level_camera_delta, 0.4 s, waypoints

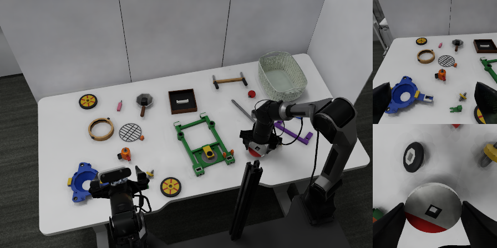R 260 1183 744, 1 100 2, 97 -1 -23, 66. L -193 966 521, -23 45 86, 97 6 23, 100. Camera 1231, 0 81 58, 100 0 0

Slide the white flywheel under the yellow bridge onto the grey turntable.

R483477493500489500459 L500500500
